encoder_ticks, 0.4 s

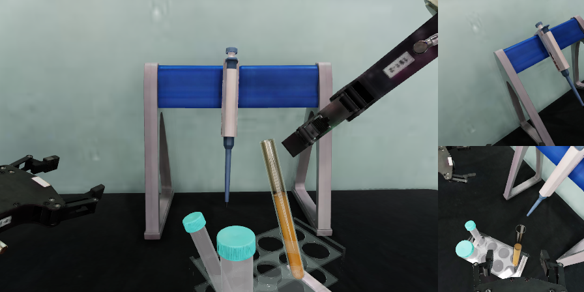R joints 56 33 -47 -84 29 55 38, 562 -52 205, 40 58 -71, 84 -55 2, 69. L joints -12 36 26 -81 -15 -7 1, 596 232 133, 95 -31 -7, -31 -87 -38, 69. Camera 275 39 275, 96 2 -29, 2 -100 0
2680,2423,1511,1094,2380,2671,2480,69,1907,2452,2339,1127,1872,1964,2054,69

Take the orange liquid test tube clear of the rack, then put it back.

2696,2363,1484,1198,2366,2624,2483,43,1907,2452,2339,1127,1872,1964,2054,69
